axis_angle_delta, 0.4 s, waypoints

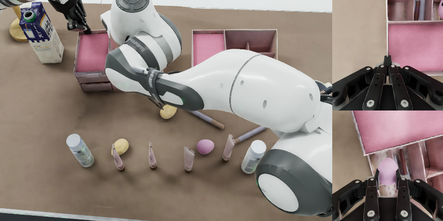R 583 210 83, 20 23 -95, 98 -12 18, 30. L 702 345 114, 3 -26 -96, -99 -12 0, 3. Camera -5 -3 863, 50 8 -86, 9 -99 -4

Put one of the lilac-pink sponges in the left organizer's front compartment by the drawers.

right position: 0.1 0.2 -2.0; rotation: 0.80 -0.56 -0.20 0.2; gripper: 0.0
left position: 0.0 0.0 0.0; gripper: 0.0
